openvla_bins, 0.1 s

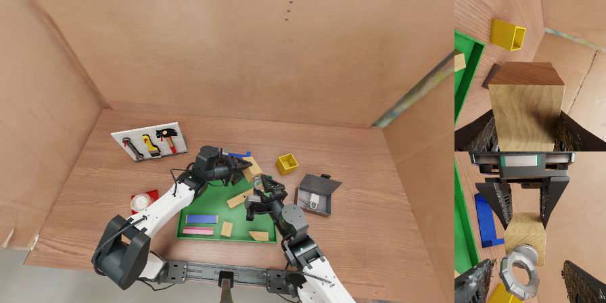R 117 114 679, -36 -67 64, 27 -74 -62, 65. L 75 66 727, 89 -6 45, 26 -74 -62, 48. Camera 881, 1 -48 -87

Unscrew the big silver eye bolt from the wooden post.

128 128 128 113 101 153 174 128 128 128 128 128 128 11
